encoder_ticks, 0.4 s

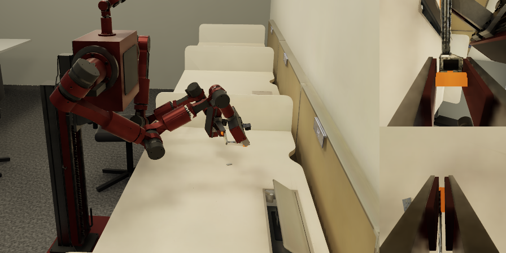R joints 140 -118 -92 -65 -10 86 11, 574 26 145, 45 28 -85, 16 -96 -23, 4. L joints -89 -111 98 -120 -43 81 -35, 466 95 163, 40 -88 -26, 12 -23 97, 20. Camera 516 -1778 871, -10 93 -34, 99 10 0
3636,703,1002,1308,1938,3029,2172,4,1036,789,3163,683,1560,2967,1647,20

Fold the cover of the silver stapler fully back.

3632,703,1000,1306,1937,3027,2173,0,1104,741,3211,623,1640,2953,1646,13
